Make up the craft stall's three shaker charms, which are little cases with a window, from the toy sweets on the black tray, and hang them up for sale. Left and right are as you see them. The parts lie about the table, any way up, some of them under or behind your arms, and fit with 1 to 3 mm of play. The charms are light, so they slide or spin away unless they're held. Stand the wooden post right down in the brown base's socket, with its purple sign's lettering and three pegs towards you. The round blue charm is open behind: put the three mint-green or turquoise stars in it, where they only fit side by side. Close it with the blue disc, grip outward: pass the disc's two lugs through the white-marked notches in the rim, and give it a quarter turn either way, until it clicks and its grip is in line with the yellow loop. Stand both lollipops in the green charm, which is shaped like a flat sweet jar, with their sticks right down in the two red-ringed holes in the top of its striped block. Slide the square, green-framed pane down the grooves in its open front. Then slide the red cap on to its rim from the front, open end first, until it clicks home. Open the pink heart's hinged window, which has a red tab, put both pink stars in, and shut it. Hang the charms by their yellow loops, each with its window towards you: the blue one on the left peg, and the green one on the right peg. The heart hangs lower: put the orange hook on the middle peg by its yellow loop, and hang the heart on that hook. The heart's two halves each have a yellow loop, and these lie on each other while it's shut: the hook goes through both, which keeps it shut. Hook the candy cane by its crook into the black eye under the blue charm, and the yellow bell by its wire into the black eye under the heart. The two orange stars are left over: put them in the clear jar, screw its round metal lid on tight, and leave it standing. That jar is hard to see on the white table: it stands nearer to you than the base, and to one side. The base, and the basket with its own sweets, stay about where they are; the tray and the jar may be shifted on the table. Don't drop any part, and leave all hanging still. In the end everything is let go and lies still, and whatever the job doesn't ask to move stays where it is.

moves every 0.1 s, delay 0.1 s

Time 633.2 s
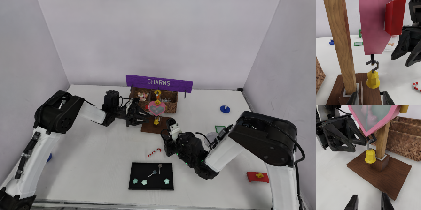C542 R511655378449528582585500553027 L494652398599507485485505401030

L490502496
L493502495
L494502494
L494502495
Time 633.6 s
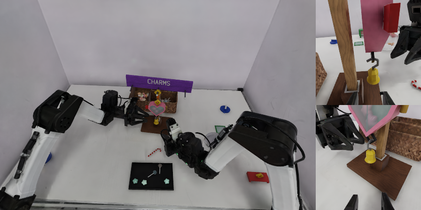C542 R511655378449528582585500553027 L493652399599507485485505401030

L494502495
L495501497
L496500499
L497500500
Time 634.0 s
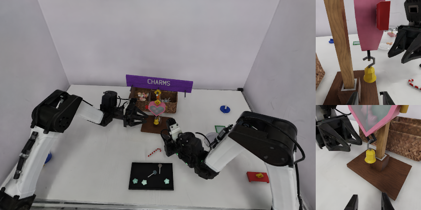C542 R511655378449528582585500553027 L491652397599508485485504401030

hold
hold
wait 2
L488502495496493503506
L474503489493486505506
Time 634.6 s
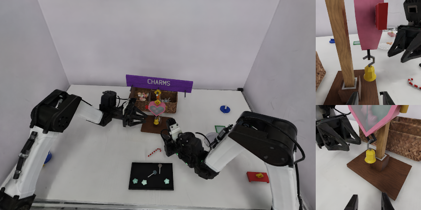C542 R511655378449528582585500553027 L491652397599508485485503401032

L463502487491480507510
L460497494493476507506
L461496498494474507509
L462499498493474508506
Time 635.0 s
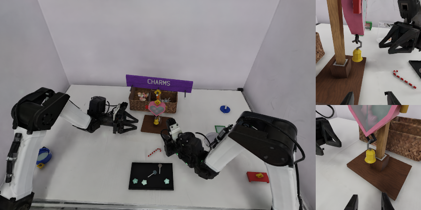C542 R511655378449528582585500553027 L478653389599516502503491400043

L462502497492473508510
L461503497491473509506
L459504497491473509510
L458505498490473509506
